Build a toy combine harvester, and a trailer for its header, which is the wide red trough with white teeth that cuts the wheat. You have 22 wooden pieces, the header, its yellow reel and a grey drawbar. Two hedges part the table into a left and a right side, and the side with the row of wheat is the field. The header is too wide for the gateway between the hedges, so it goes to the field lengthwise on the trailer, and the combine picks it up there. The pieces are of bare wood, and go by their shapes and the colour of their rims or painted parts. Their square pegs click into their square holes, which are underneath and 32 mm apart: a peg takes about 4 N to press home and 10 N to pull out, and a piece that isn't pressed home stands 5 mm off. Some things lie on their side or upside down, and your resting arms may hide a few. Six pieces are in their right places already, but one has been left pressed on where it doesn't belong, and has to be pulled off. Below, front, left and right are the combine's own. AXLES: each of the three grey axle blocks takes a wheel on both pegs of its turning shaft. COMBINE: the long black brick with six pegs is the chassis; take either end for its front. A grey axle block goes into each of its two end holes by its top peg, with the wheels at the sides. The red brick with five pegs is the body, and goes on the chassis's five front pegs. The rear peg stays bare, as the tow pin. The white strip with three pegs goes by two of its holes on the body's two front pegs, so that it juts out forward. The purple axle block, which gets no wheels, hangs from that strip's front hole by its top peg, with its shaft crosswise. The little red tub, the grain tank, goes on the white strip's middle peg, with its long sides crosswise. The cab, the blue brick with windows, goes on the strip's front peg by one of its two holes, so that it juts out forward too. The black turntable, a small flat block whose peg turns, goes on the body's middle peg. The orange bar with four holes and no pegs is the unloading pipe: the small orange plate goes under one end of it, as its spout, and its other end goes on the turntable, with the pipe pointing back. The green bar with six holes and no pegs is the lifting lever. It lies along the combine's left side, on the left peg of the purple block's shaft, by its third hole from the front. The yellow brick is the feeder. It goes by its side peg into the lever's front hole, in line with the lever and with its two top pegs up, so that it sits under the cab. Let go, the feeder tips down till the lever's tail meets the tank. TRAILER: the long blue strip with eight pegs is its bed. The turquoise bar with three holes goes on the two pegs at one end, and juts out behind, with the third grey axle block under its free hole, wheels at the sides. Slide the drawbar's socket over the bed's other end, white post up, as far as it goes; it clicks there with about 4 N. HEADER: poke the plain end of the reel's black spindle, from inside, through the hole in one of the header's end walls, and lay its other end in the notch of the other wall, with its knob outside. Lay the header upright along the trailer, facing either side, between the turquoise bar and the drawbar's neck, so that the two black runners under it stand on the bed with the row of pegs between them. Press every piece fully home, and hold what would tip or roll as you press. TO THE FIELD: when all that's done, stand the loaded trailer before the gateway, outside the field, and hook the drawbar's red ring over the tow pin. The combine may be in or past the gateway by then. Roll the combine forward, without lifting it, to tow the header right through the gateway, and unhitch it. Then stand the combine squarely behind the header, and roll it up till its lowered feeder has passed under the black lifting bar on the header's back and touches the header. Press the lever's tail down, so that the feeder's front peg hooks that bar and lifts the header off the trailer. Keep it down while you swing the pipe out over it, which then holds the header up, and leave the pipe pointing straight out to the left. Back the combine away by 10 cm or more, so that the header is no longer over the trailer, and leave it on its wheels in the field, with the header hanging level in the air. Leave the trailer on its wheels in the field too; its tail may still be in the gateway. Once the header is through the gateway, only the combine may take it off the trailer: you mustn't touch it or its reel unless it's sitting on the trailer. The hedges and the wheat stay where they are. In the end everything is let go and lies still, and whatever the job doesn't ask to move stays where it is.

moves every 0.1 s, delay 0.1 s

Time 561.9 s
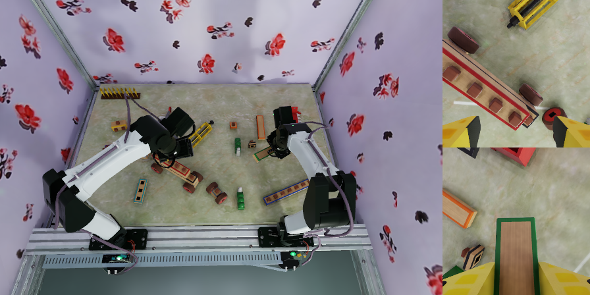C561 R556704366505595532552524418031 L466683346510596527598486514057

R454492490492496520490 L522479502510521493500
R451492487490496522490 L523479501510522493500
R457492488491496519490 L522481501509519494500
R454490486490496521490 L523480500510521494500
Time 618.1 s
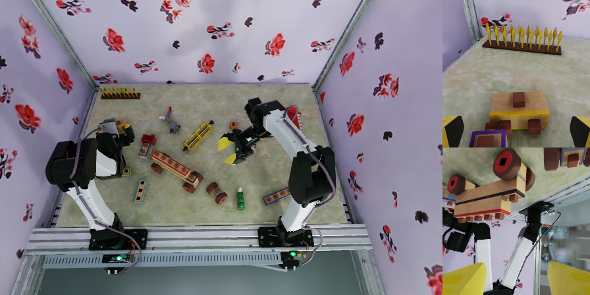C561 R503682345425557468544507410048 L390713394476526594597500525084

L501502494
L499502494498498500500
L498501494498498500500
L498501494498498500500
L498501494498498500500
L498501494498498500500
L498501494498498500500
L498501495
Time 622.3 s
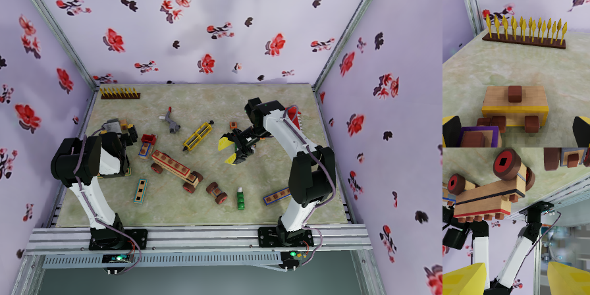C561 R503682345425557468544507410048 L391717396472528592596501528089

hold
L498505506
L496509512
L495511516
L494512514
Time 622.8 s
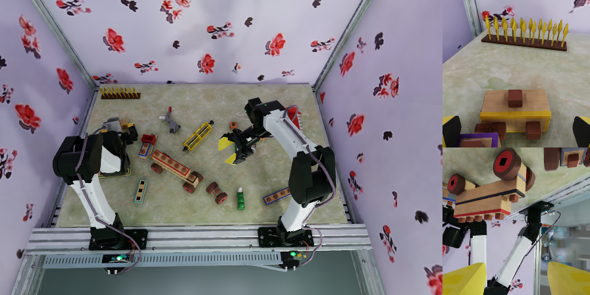C561 R503682345425557468544507410048 L390718399472526592596501529089

L495512511
L495509506
L496506505
L496507505
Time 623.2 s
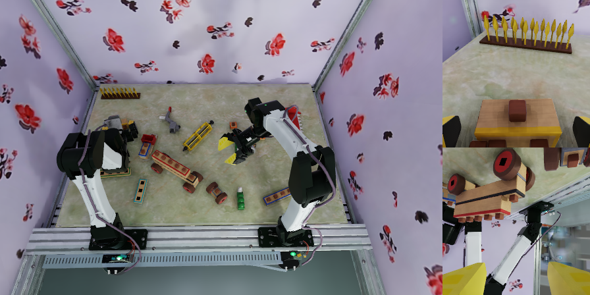C561 R503682345425557468544507410048 L389719403471525592595501530089

L496509506
L496510505497501499500
L496511504496501499500
L497511504496501499500
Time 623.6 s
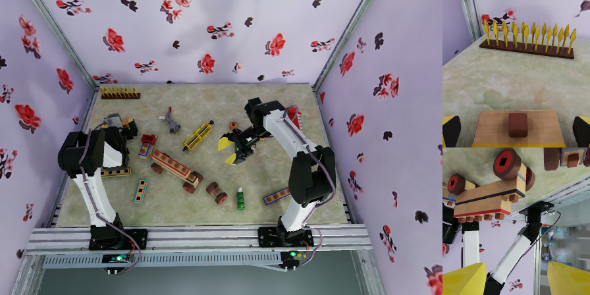C561 R503682345425557468544507410048 L388719405471524593595501530089

L498511502496501499500
L498511499496501499500
L498512497495501499500
L499511497495501499500
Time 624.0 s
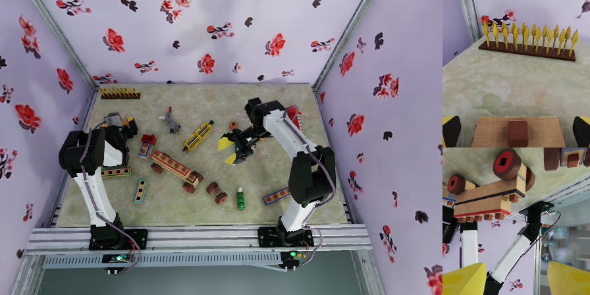C561 R503682345425557468544507410048 L387720407470524593595501530089

L498510497496501499500
L499510497496501499500
L499510497496501499500
L498510497496501499500
L498510497496501499500
L499509497496501499500
L499509497496501499500
L498509497496501499500
L499509497496501499500
L499509497496501499500
L498513496494502498500
L498516494493502497500
L498519493492502497500
L499517494492502497500
L500515495493502498500
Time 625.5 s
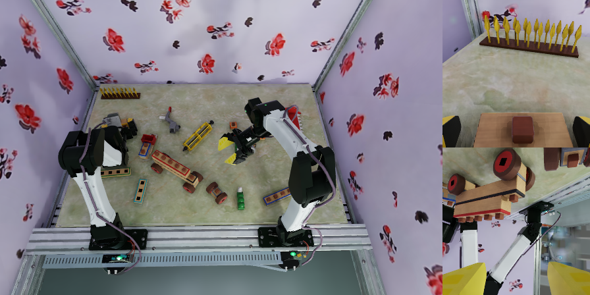C561 R503682345425557468544507410048 L387721406471526592595501530089

L501509497496502499500
L501502500499501500500
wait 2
L501502500
L502502500
L501502500
L501502499
hold
L501502499
hold
L501502499
hold
L501502499
hold
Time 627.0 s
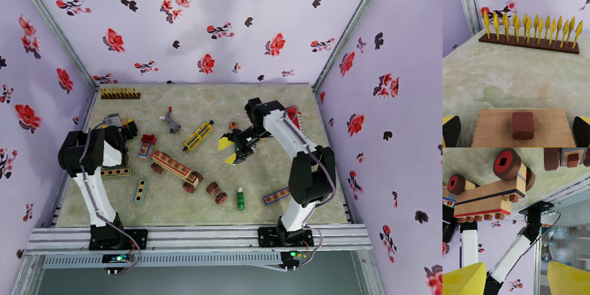C561 R503682345425557468544507410048 L387722406471527592595500530089

hold
L500502499499500500460
L500501499499500500460
L500502499499500500460
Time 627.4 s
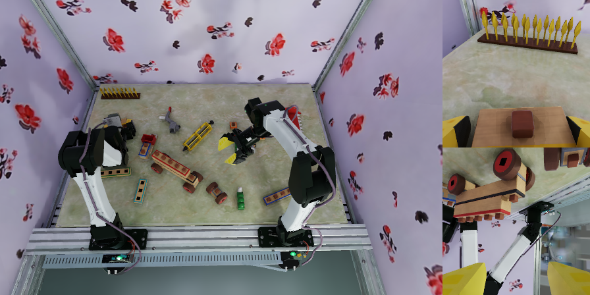C561 R503682345425557468544507410048 L387722406472527592596500529073

L500502499499500500460
L500502499499500500460
hold
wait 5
L500501499499500500517
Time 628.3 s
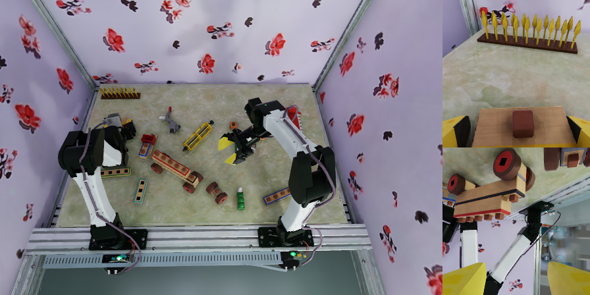C561 R503682345425557468544507410048 L387722406472527592596500529073

L499501499499500500517
L499501499499500500515
hold
hold
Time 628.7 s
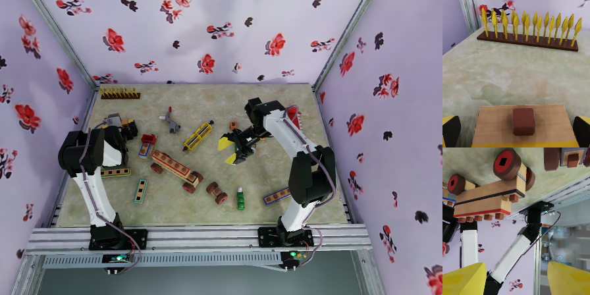C561 R503682345425557468544507410048 L387723406472528592596501529089

hold
L501496494
L503493487
L505490482
L505483482
L505480486503500501500
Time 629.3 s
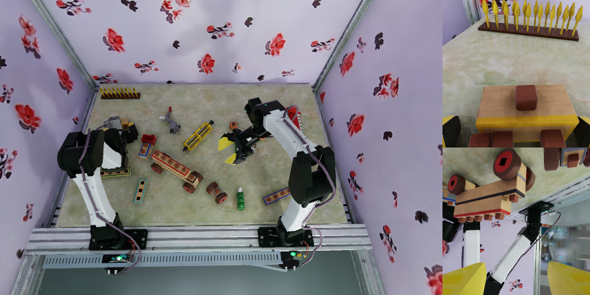C561 R503682345425557468544507410048 L388724402472531591596501529089

L505479490504500501500
L505479492505500501500
L505480492505500501500
L504480493505500501500
